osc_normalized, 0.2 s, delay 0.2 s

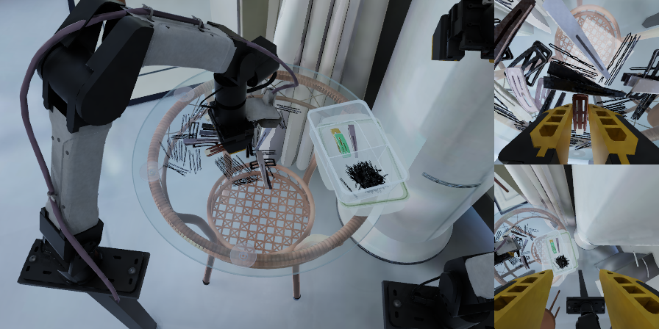R 275 -255 309, 46 -2 -89, 2 -100 3, 60. L 291 94 18, -1 2 -100, -87 -49 0, 19. Camera -199 1 695, 54 7 -84, 12 -99 0

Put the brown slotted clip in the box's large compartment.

[0.000, 0.000, 0.000, 0.000, 0.000, 0.000, -0.28, 0.021, -0.055, 0.123, -0.009, -0.007, 0.001, 0.67]
